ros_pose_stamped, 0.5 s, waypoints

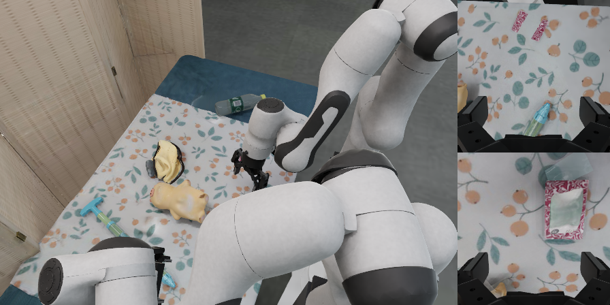R 343 -40 116, 12 16 -98, -85 53 -2, 85. L 439 364 240, -28 -35 -89, -14 93 -33, 85. Camera 220 535 1068, 18 -57 -80, -95 -30 0
right_pose: {position: {x: 0.3430, y: -0.0400, z: 0.1160}, orientation: {x: -0.484, y: 0.869, z: 0.042, w: 0.095}}
right_gripper: {position: 0.0847}
left_pose: {position: {x: 0.4391, y: 0.3642, z: 0.2399}, orientation: {x: 0.046, y: -0.971, z: 0.175, w: 0.153}}
left_gripper: {position: 0.0847}

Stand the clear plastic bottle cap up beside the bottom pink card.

right_pose: {position: {x: 0.3828, y: -0.2481, z: 0.1173}, orientation: {x: -0.406, y: 0.895, z: 0.061, w: 0.175}}
right_gripper: {position: 0.0850}
left_pose: {position: {x: 0.4392, y: 0.3641, z: 0.2398}, orientation: {x: 0.046, y: -0.972, z: 0.175, w: 0.153}}
left_gripper: {position: 0.0850}
